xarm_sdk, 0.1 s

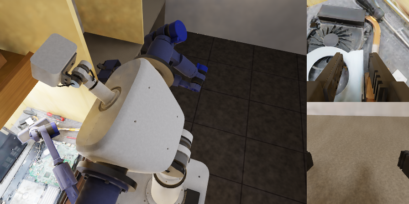R 444 -441 65, 93 -2 -37, -1 -100 2, 82. L 602 -13 33, 63 -35 -69, -49 -87 -1, 24. Camera -162 294 1058, 17 -53 -83, -95 -30 0
right.set_servo_cartesian([444.1, -440.9, 65.3, 176.6, -68.1, 2.5])
right.set_gripper_position(850)
left.set_servo_cartesian([602.0, -12.9, 32.8, -179.4, -46.1, -29.9])
left.set_gripper_position(245)

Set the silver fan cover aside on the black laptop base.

right.set_servo_cartesian([444.1, -441.0, 65.2, 176.2, -68.2, 2.8])
left.set_servo_cartesian([599.2, -10.9, 23.5, -179.7, -45.9, -30.3])
left.set_gripper_position(249)
